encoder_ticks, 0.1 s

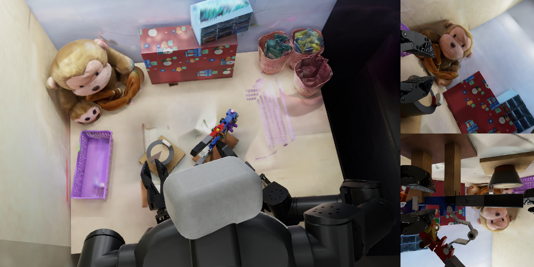R joints -29 -49 97 -105 37 38 -43, 390 -71 119, 83 55 -1, 0 1 100, 33. L joints 29 11 -23 -93 -34 -13 52, 345 174 130, 97 19 13, 23 -82 -53, 35. Camera 6 15 1266, 35 -2 -93, -10 -99 -2
1721,1488,3147,848,2467,2481,1557,33,2379,2169,1791,985,1662,1895,2644,35

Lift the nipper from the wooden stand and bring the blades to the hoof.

1713,1496,3144,855,2465,2478,1566,34,2379,2169,1791,985,1662,1895,2644,36
